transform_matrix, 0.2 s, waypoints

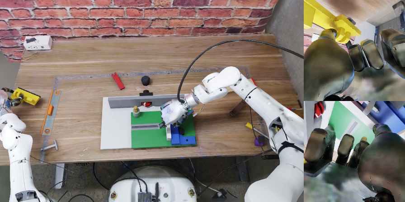R 432 -78 109, -24 3 -97, 0 -100 -3, 25, tips 42 -143 239, 43 -176 239, 32 -140 150, 53 -143 142, 67 -149 120. L 636 633 94, 69 -17 -70, 35 93 12, 29, tips -6 147 237, -7 188 237, 4 149 142, 22 154 132, 41 162 118. Camera 0 22 1123, 48 -2 -88, -5 -100 0
right matrix: 0.971 -0.005 -0.239 0.432 0.003 -0.999 0.033 -0.078 -0.239 -0.033 -0.970 0.109; gripper: 0.025; thumb: 0.042 -0.143 0.239; index: 0.043 -0.176 0.239; middle: 0.032 -0.140 0.150; ring: 0.053 -0.143 0.142; little: 0.067 -0.149 0.120
left matrix: -0.634 0.347 0.691 0.636 0.325 0.931 -0.169 0.633 -0.701 0.117 -0.703 0.094; gripper: 0.029; thumb: -0.006 0.147 0.237; index: -0.007 0.188 0.237; middle: 0.004 0.149 0.142; ring: 0.022 0.154 0.132; little: 0.041 0.162 0.118

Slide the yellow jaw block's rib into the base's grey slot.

right matrix: 0.971 -0.002 -0.238 0.432 0.006 -0.999 0.033 -0.077 -0.238 -0.033 -0.971 0.109; gripper: 0.027; thumb: 0.042 -0.144 0.238; index: 0.043 -0.175 0.238
left matrix: -0.582 0.484 0.653 0.614 0.416 0.868 -0.272 0.574 -0.698 0.114 -0.707 0.104; gripper: 0.000; index: -0.007 0.188 0.236
